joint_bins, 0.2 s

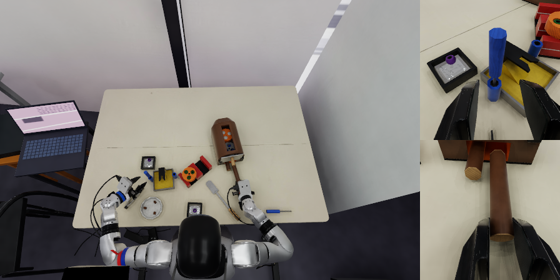R joints -9 -58 30 -21 58 17 -24, 300 -165 23, 84 19 -50, 23 -97 3, 20. L joints 1 67 12 14 -47 9 -57, 287 287 102, 71 -56 -43, -61 -79 1, 37. Camera 29 -30 1069, 43 1 -90, 0 -100 0

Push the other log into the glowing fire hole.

125 129 128 130 129 130 129 20 128 128 128 128 128 128 128 116
